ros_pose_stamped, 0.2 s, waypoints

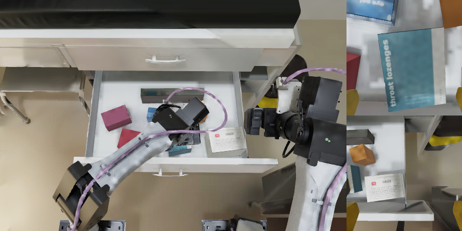R 276 -274 311, 48 1 -88, 0 -100 -1, 94. L 292 -37 112, 23 -2 -97, 6 -100 3, 94. Camera 48 -24 920, 36 -1 -93, 0 -100 1
right_pose: {position: {x: 0.2761, y: -0.2744, z: 0.3111}, orientation: {x: -0.969, y: 0.001, z: -0.248, w: 0.005}}
right_gripper: {position: 0.0944}
left_pose: {position: {x: 0.2924, y: -0.0370, z: 0.1118}, orientation: {x: 0.993, y: 0.034, z: 0.115, w: 0.013}}
left_gripper: {position: 0.0944}

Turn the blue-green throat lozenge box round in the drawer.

left_pose: {position: {x: 0.2981, y: -0.0482, z: 0.1078}, orientation: {x: 0.989, y: 0.068, z: 0.129, w: -0.002}}
